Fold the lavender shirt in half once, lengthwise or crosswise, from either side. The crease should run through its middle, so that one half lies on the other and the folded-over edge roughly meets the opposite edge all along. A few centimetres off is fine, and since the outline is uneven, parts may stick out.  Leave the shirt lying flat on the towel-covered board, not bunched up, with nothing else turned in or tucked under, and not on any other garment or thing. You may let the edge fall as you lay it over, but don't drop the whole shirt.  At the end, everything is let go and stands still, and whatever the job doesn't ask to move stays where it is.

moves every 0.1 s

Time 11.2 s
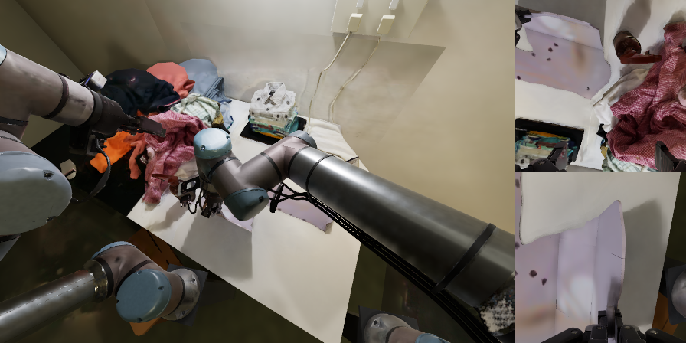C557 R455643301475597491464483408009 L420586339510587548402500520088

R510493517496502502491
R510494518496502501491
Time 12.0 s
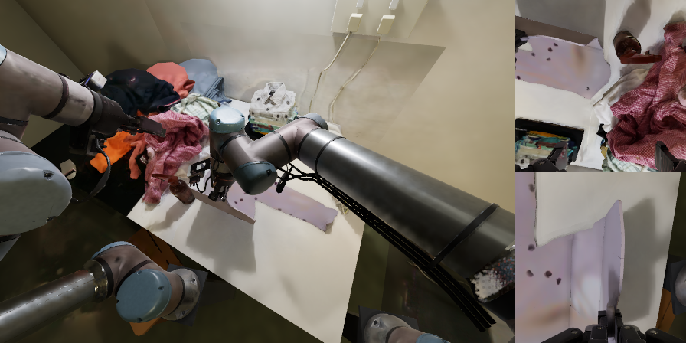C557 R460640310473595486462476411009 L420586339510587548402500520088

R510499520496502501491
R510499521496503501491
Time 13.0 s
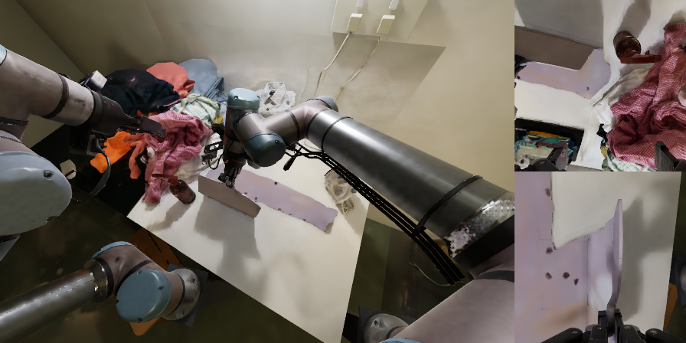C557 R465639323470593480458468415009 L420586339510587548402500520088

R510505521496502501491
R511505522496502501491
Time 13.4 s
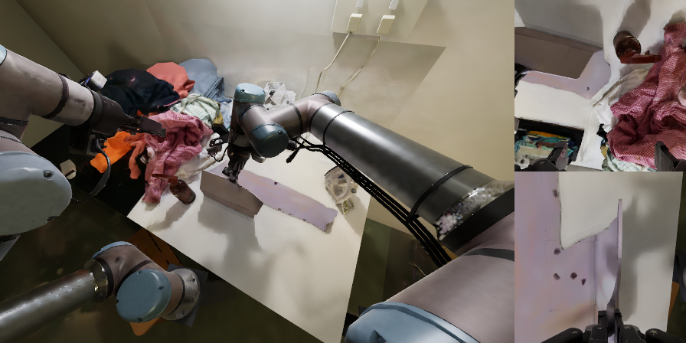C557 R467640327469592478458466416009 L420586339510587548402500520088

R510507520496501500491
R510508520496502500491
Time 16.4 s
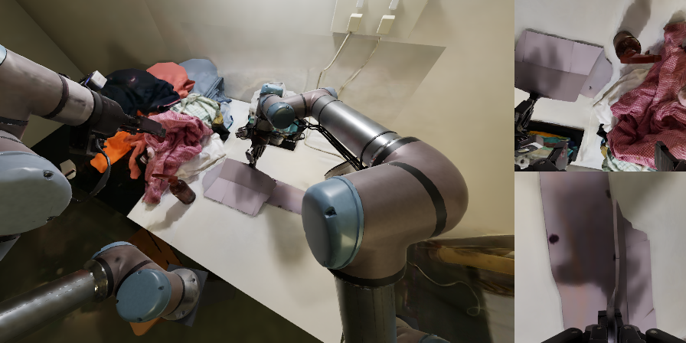C557 R481663358468587463452451427009 L420586339510587548402500520088

R506523510498501499491
R506524510
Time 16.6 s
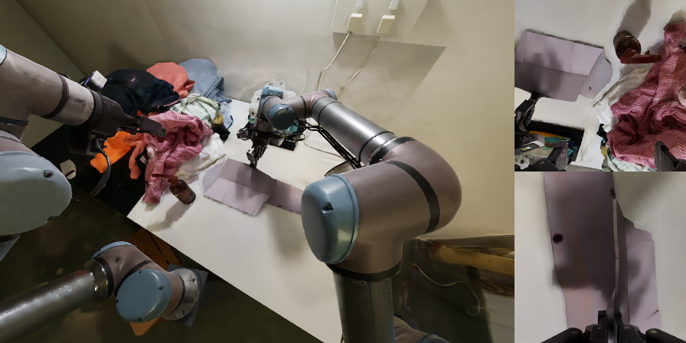C557 R482665359468587462452451428009 L420586339510587548402500520088

R505524510498500499491
R505523510
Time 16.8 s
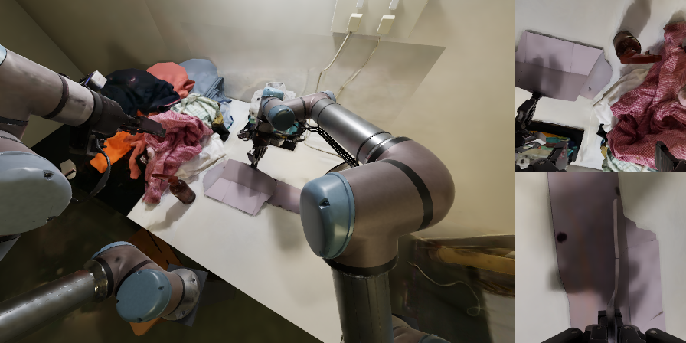C557 R483668360468587462451451428009 L420586339510587548402500520088

R504523509498500499491
R504524508
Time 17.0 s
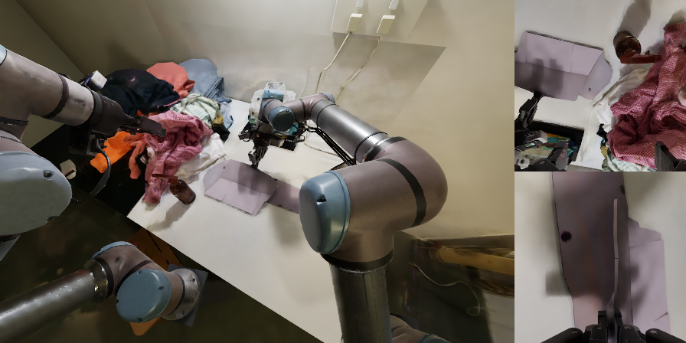C557 R483671361469587461451450428009 L420586339510587548402500520088

R504525507
R504526506499500499491
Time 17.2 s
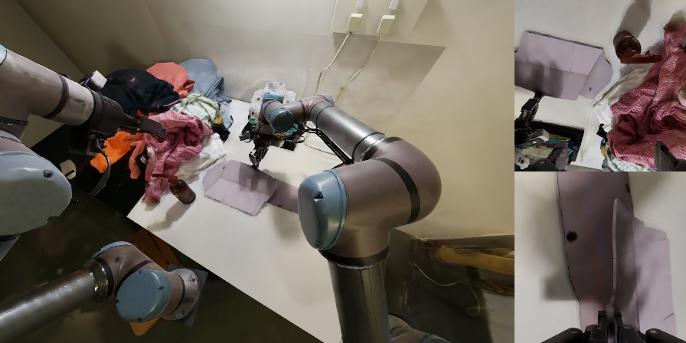C557 R483673362469587461451450429009 L420586339510587548402500520088

R504526506
R504526506499500498491
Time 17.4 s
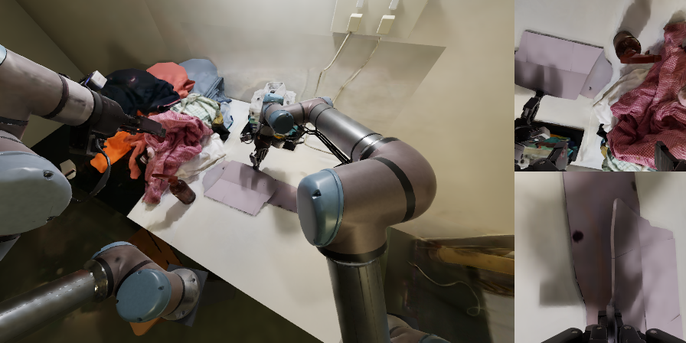C557 R484675363469587461451450429009 L420586339510587548402500520088

R503525505
R503519504499500499521
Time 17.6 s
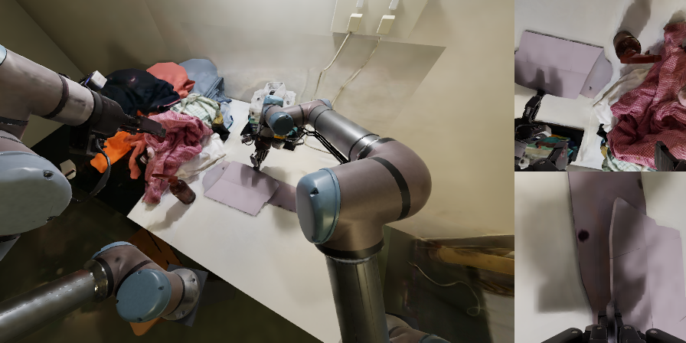C557 R484679364470587461451450429009 L420586339510587548402500520088

R502513502499501499521
R501509501499501499521
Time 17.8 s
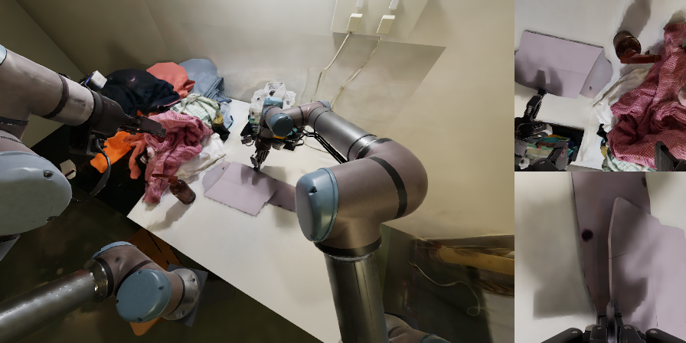C557 R484680364470587460450450429009 L420586339510587548402500520088

R501505501499501500521
R501504500499500500516
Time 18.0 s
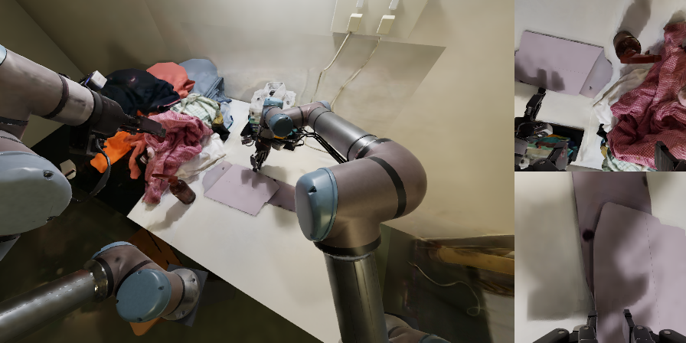C557 R484681364470587460450450429029 L420586339510587548402500520088

R501503500
R501502500
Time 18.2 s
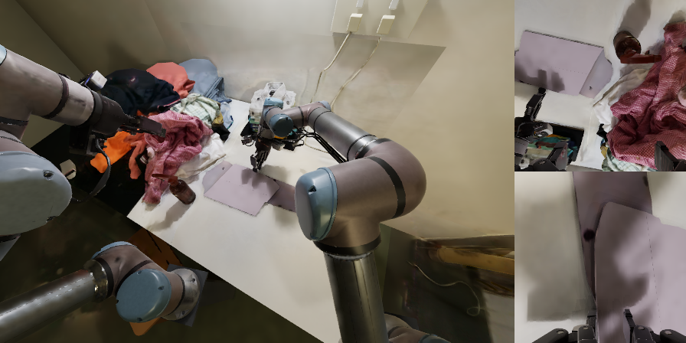C557 R485681364470587460450450429030 L420586339510587548402500520088

hold
hold
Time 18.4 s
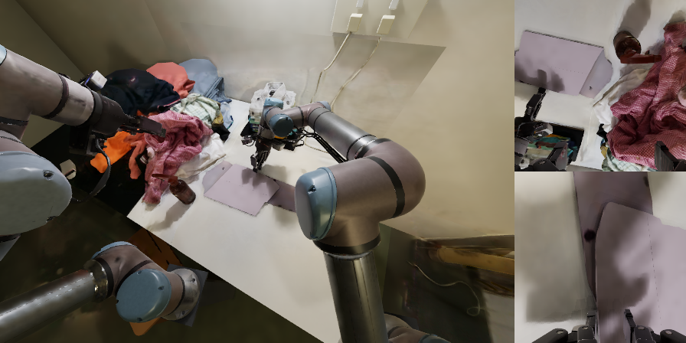C557 R485682364470586460450450429030 L420586339510587548402500520088

hold
hold
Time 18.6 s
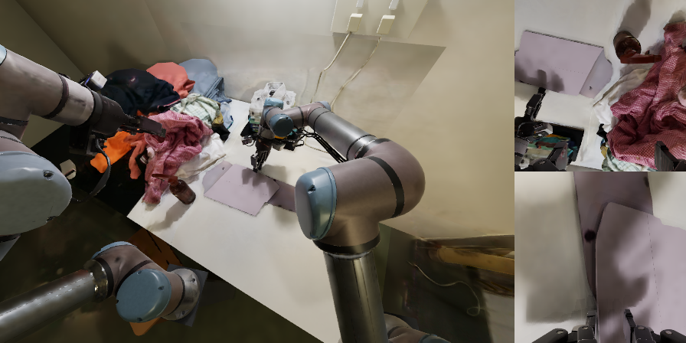C557 R485682364470586460450450429030 L420586339510587548402500520088

hold
R502491505500500500513
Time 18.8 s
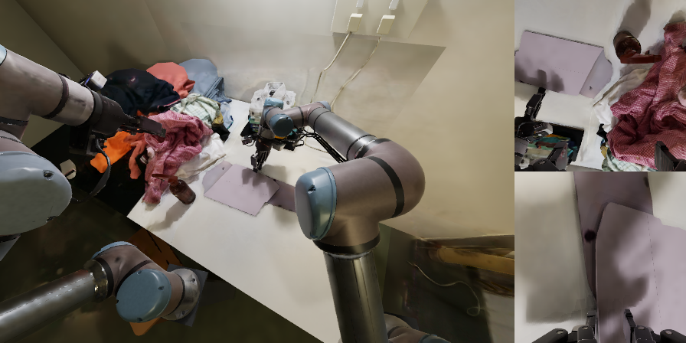C557 R485682364470586459450450429030 L420586339510587548402500520088

R505482511500500500513
R508464517500500500529
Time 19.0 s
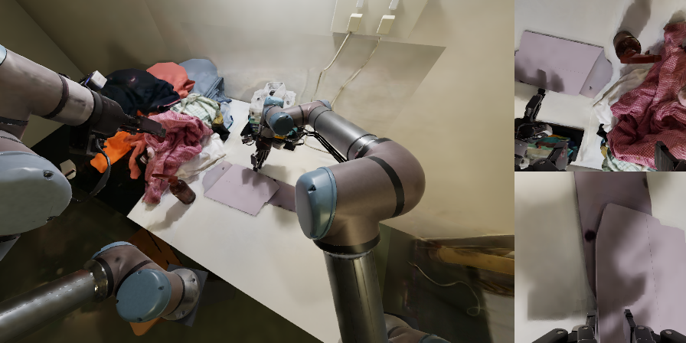C557 R485681365470586459450450429030 L420586339510587548402500520088

R510449522500500500529
R510434522500500500535
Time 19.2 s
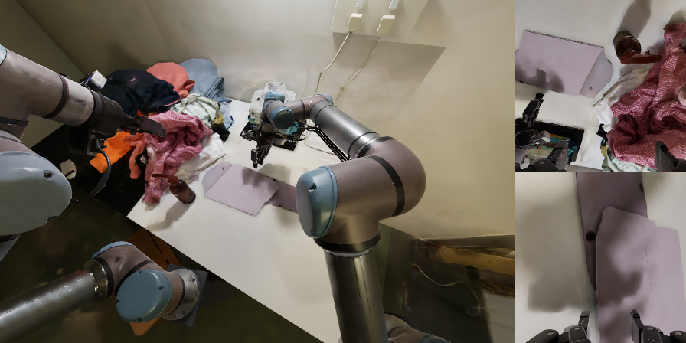C557 R486674368470586459450449429048 L420586339510587548402500520088

R510424520500500500530
R508425515501500499534
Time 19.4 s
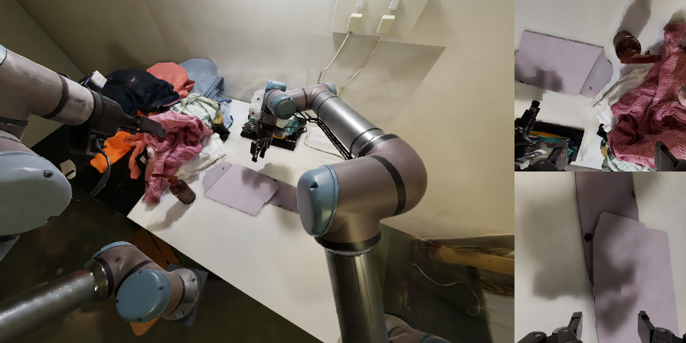C557 R487668370470586459450449429060 L420586339510587548402500520088

R506429510501500499528
R504448506501500500519
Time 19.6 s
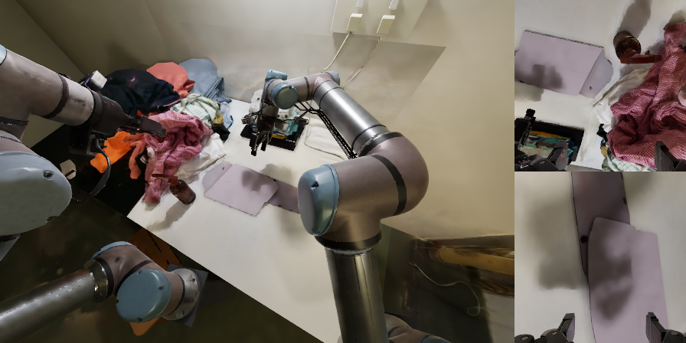C557 R488658372470586459450450429078 L420586339510587548402500520088

R502464503501500500514
R501478502500500500505
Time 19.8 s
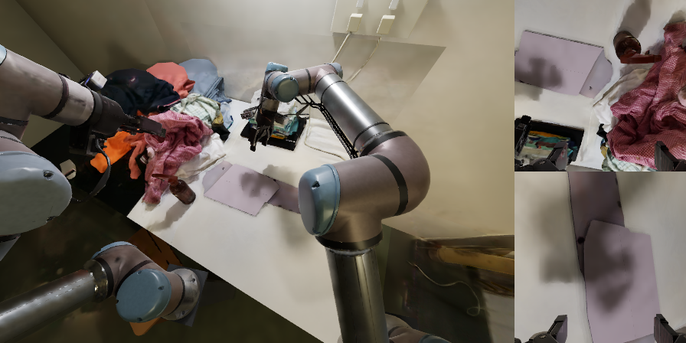C557 R488653372470587460450450429087 L420586339510587548402500520088

R501488501
R500493501
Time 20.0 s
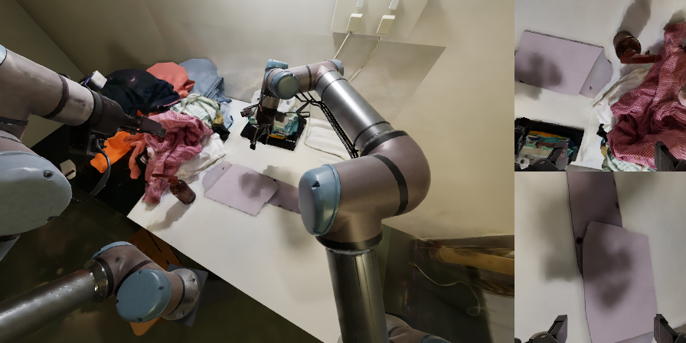C557 R488651373470587460450450429087 L420586339510587548402500520088

R500497500
hold
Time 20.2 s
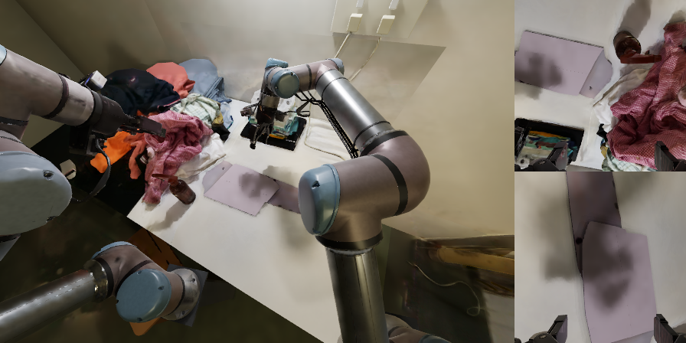C557 R488650373470586460450450429087 L420586339510587548402500520088

hold
hold
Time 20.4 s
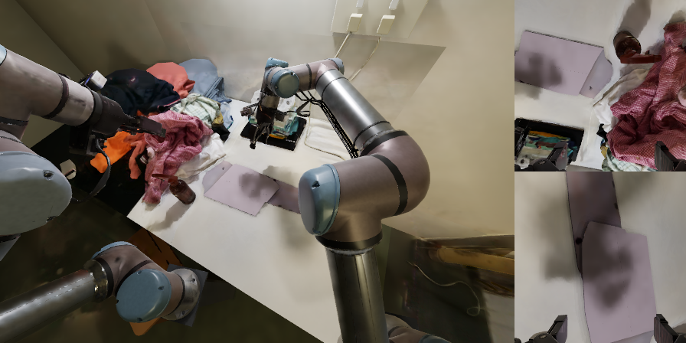C557 R488650373470586460450450429087 L420586339510587548402500520088

hold
hold
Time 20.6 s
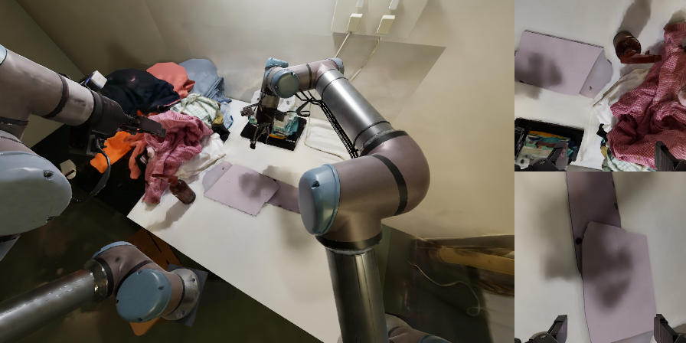C557 R488650373470586460450450429087 L420586339510587548402500520088

hold
hold
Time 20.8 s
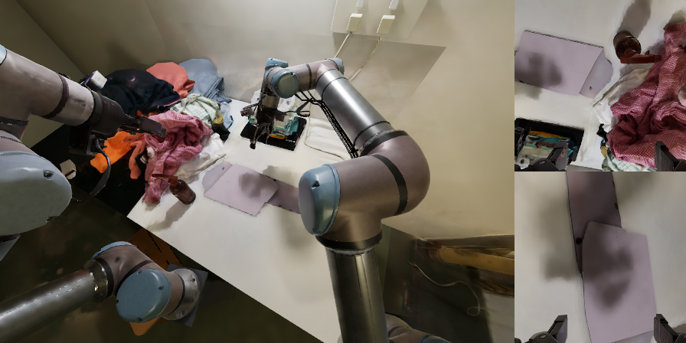C557 R488650373470586460450450429087 L420586339510587548402500520088

hold
hold
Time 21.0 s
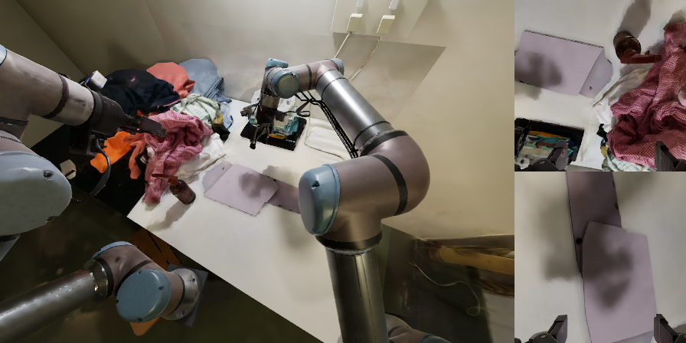C557 R488650373470586460450450429087 L420586339510587548402500520088

hold
hold
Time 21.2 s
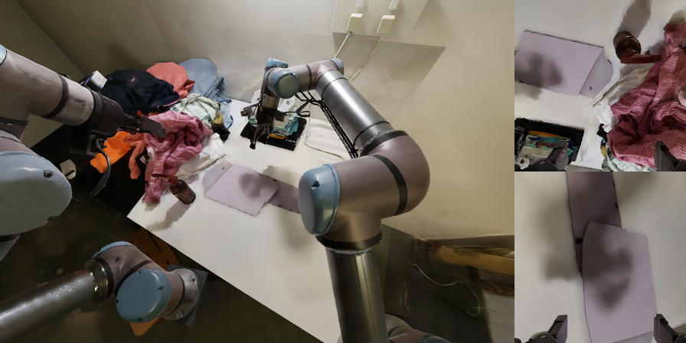C557 R488650373470586460450450429087 L420586339510587548402500520088

hold
hold
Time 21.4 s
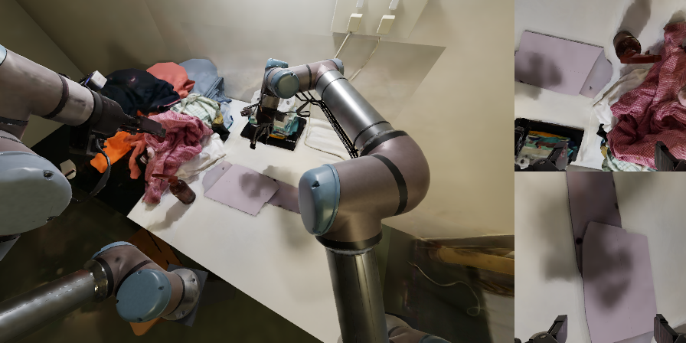C557 R488650373470586460450450429087 L420586339510587548402500520088

done
